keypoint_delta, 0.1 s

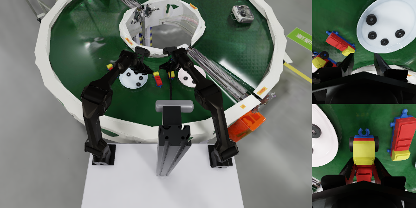R 100 873 694, -10 94 32, -98 -4 -19, 31. L -66 824 648, 17 90 41, -92 -1 40, 41. Camera 936, 1 88 47, 100 -1 0

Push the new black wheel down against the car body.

R507502491498505480529509486 L500500500496500502504500498
